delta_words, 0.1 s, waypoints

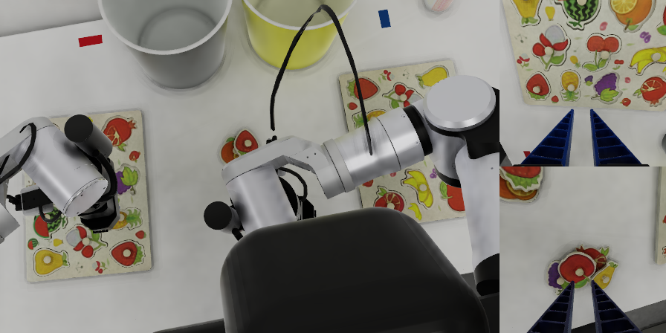R 57 1054 132, 14 98 10, 99 -14 0, 25. L -228 1030 165, 0 100 0, -17 0 99, 24. Camera 1112, 0 98 21, 100 0 0

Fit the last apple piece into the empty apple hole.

R left 4 down 5 near 1 tipaway 1 cw 4 open 1 L right 0 tipaway 1 open 1
